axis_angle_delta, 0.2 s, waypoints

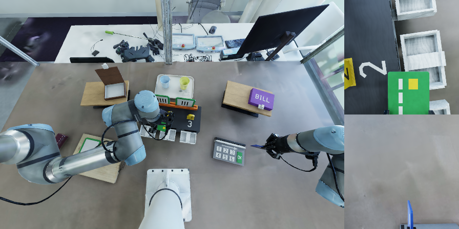R 239 -547 135, -2 1 -100, -96 28 2, 3. L 377 56 144, 0 0 -100, -96 29 0, 53. Camera 192 -36 802, 35 0 -94, -1 -100 -1

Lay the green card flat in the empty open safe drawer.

right position: 0.0 0.0 0.0; rotation: -0.84 0.53 -0.12 0.1; gripper: 0.0
left position: -3.7 -3.4 -1.0; rotation: -0.01 0.00 1.00 5.8; gripper: 1.3
